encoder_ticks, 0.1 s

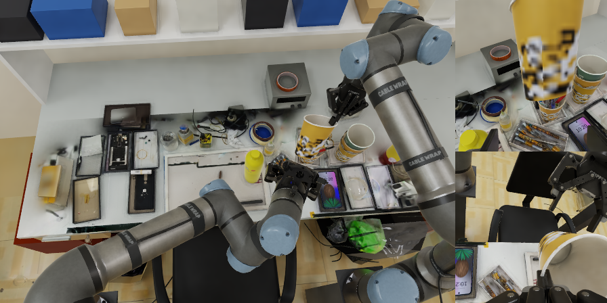R joints -76 -102 -70 -125 121 188, 445 -330 401, -50 41 -76, 13 91 40, 3. L joints -152 -110 -93 -21 118 -21, 339 -215 334, 71 -35 -61, -47 -88 -4, 87. Camera 5 8 1220, 41 -4 -91, -9 -100 0
1188,892,1253,626,3427,4181,3,316,800,991,1805,3385,1805,87

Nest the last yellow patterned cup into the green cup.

1185,887,1261,621,3425,4178,0,315,803,992,1802,3387,1804,87
